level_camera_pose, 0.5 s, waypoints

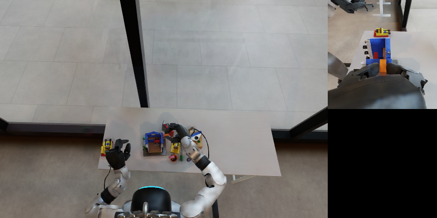R 30 953 332, -87 49 -6, -5 3 100, 10, tips -19 81 126, -19 97 121, -51 43 53. L -156 892 273, 44 30 84, -34 -82 47, 15, tips 19 71 124, 14 86 122, 47 33 51. Camera 1110, 1 89 45, 100 -2 0
R507738333413549494495503600010t500500500i500500500m500500500 L461723318544530584466418547015t500500500i500500500m500500500

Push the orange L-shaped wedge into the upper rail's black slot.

R508738335414550497497501600000 L461723318544530585466418547021t500501500i500499500
